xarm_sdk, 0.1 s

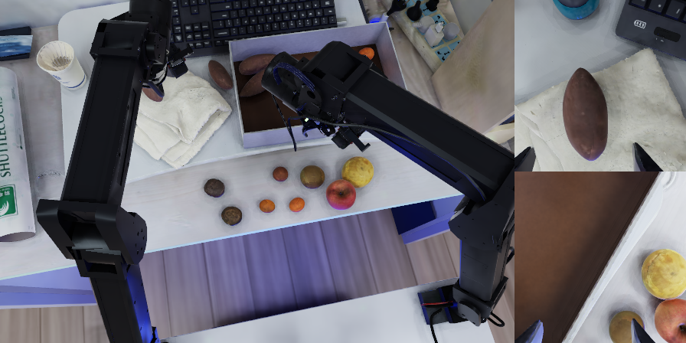R 361 -108 170, 26 -35 -90, -88 -47 -7, 55. L 505 218 161, 39 18 -90, 35 -93 -3, 62. Camera 73 93 821, 31 -6 -95, -18 -98 1
right.set_servo_cartesian([361.0, -107.7, 170.1, -175.5, -25.7, -63.7])
right.set_gripper_position(529)
left.set_servo_cartesian([505.4, 218.5, 161.4, -178.1, -25.6, 19.9])
left.set_gripper_position(601)

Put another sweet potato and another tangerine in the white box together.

right.set_servo_cartesian([305.0, -59.7, 144.8, -176.5, -21.9, -58.9])
right.set_gripper_position(541)
left.set_servo_cartesian([506.4, 220.7, 168.6, -179.9, -26.9, 22.2])
left.set_gripper_position(609)
